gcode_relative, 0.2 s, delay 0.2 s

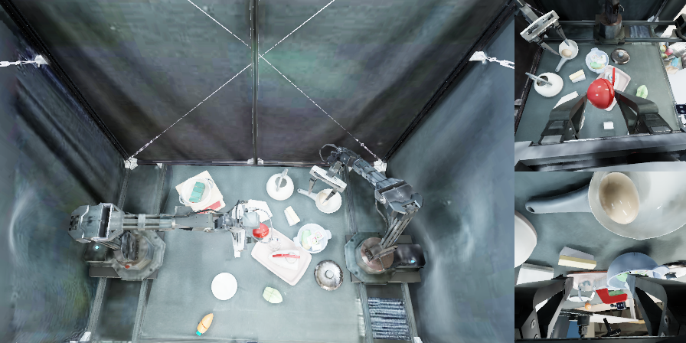R 228 -257 106, -52 35 -78, -59 -81 3, 60. L 48 -19 229, 6 -74 -67, -100 -8 -1, 49. Camera -228 -13 1246, 45 0 -89, 1 -100 0

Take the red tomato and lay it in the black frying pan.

T1 G91 G1 X-11.5 Y28.6 Z10.7 A-0.1 B1.8 C-8.9 S61.0
T2 G91 G1 X0.0 Y0.0 Z0.0 A0.0 B0.0 C0.0 S31.2
